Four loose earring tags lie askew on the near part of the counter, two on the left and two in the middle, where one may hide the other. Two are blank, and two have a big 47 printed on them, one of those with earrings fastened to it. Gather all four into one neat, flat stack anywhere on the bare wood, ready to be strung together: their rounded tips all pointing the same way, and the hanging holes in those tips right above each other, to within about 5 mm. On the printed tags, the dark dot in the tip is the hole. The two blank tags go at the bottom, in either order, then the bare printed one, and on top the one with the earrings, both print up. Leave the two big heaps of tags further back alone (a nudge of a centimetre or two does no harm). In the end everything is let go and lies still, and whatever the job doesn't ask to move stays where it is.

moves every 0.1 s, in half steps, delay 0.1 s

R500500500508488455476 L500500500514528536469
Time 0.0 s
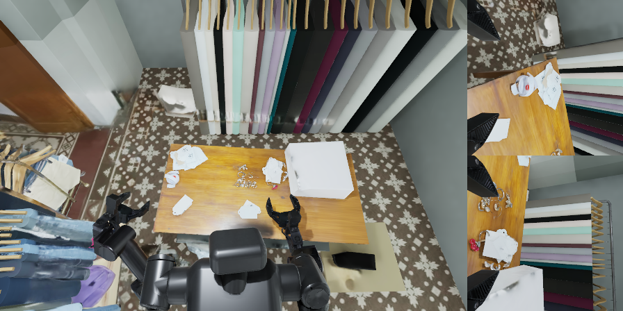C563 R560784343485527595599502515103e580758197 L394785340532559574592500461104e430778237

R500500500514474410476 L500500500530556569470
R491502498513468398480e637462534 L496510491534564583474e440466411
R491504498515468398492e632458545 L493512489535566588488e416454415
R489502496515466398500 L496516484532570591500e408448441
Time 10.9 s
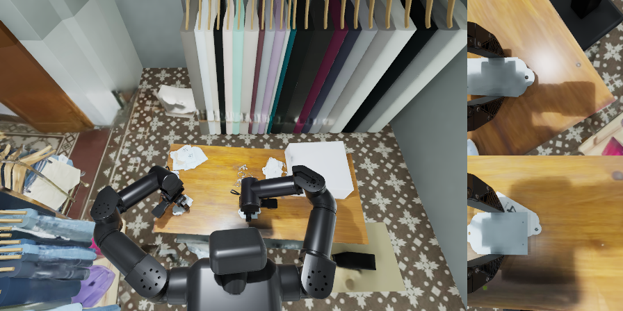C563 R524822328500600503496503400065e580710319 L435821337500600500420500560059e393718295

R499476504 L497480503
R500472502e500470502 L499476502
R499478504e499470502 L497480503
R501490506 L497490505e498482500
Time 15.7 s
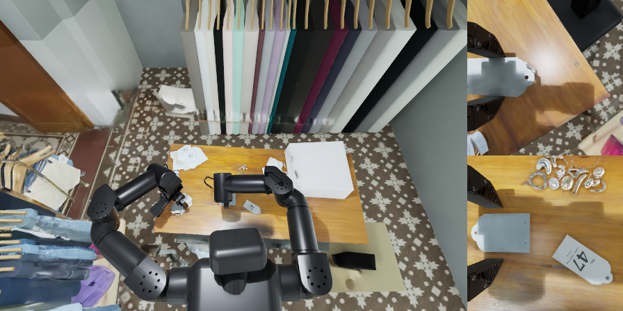C563 R495821346500600500502500400077e552717320 L435817337500600500420500560059e393714295

R499468502500500500485
R499480504500500500489
R499492502
hold
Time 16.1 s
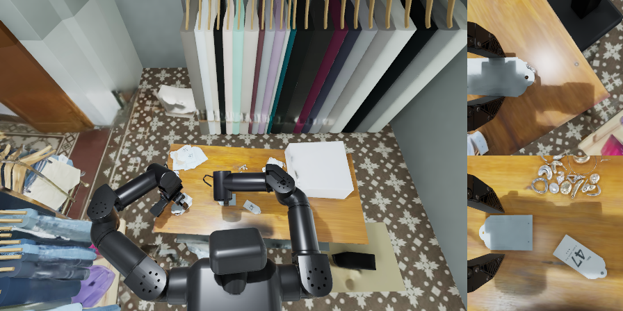C563 R495817346500600499502499400064e553715321 L435817337500600500420500560059e393714295

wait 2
R504500501e504500501
R513504501500504502500e513498501
R524508498500508502500e523494503
R538510497500512502500e534492504
R548512495500516502500e544490504
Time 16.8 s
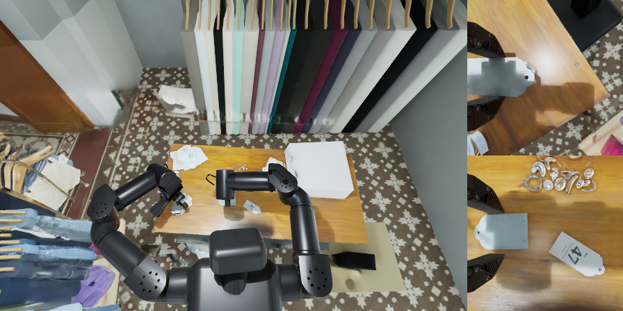C563 R500819345498600499495499400064e559713321 L435817337500600500420500560059e393714295

R556510493501520504500e552488502
R559508490503524503500e558486501
R565504489502528501500e559486498
R566500485500530500500e558486495
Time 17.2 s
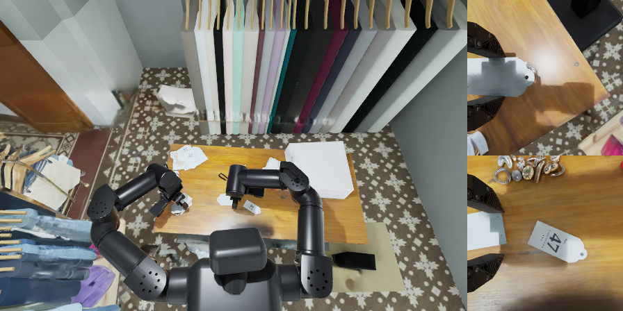C563 R512820342495600500476499403064e570711321 L435817337500600500420500560059e393714295

R568498484500532498500e560486492
R566494483501532498500e557486491
R561492482501530496500e555486489
R556490483499528496500e547488489
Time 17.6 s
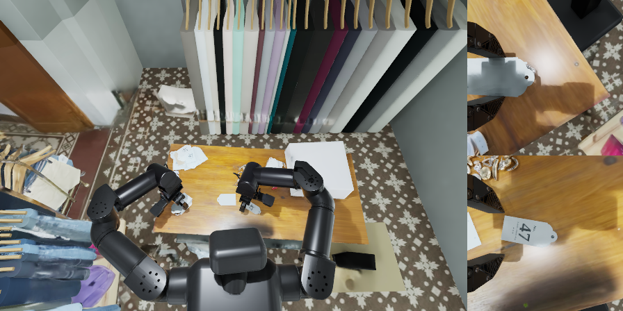C563 R523819338497600501457500410064e579709319 L435817337500600500420500560059e393714295

R545490483499524496500e538490489
R538492487499518496500e529492491
R523496493499510496500e517496494
R510498500e506498499
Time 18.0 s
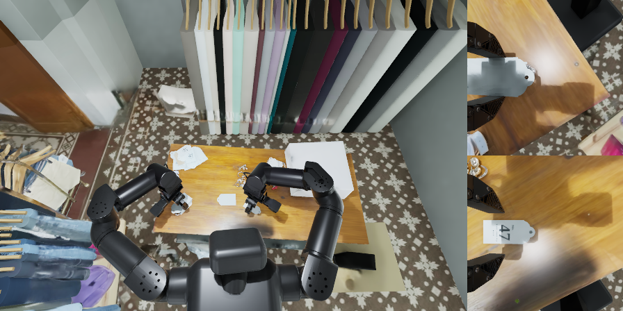C563 R530818335500600500445500416064e585707318 L435817337500600500420500560059e393714295

hold
hold
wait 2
R500510500
R502520500
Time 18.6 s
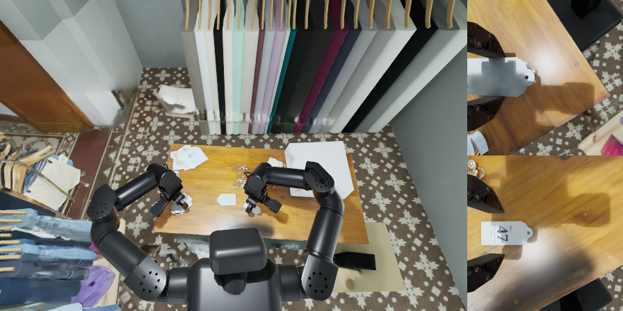C563 R531819336500600501445501416064e585708318 L435817337500600500420500560059e393714295

R501526498
R499526496
R499526496
R500528498
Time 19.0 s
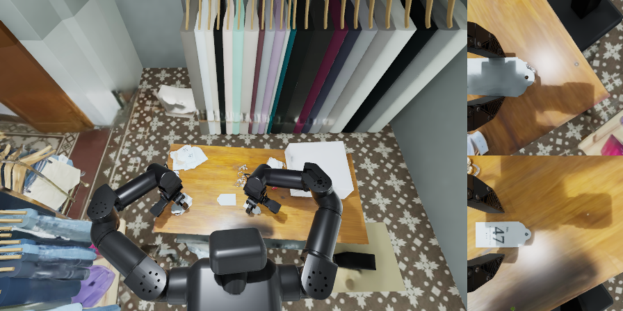C563 R531823336500600501445501416064e585710318 L435817337500600500420500560059e393714295

R500520498
R499512496
R500506498
R500504498
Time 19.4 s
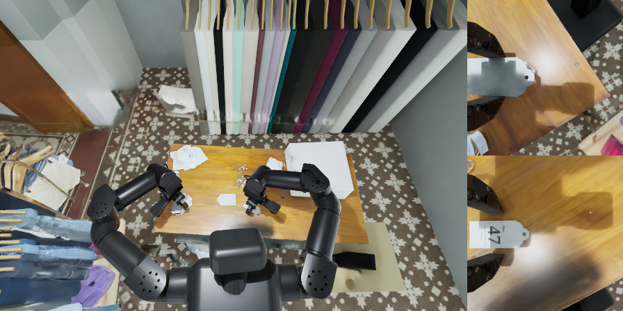C563 R531825335501600500445501416064e584712318 L435817337500600500420500560059e393714295

hold
hold
R498502499500500502475
R500502498500500502475
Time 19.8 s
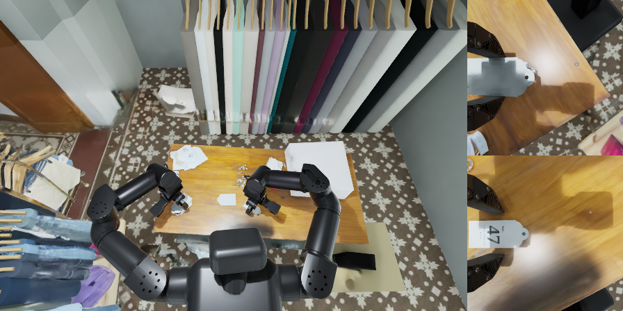C563 R531826336500600501445501416058e584712318 L435817337500600500420500560059e393714295

R500500498500500500482
R502502501500500498493
R504502501
R504502501
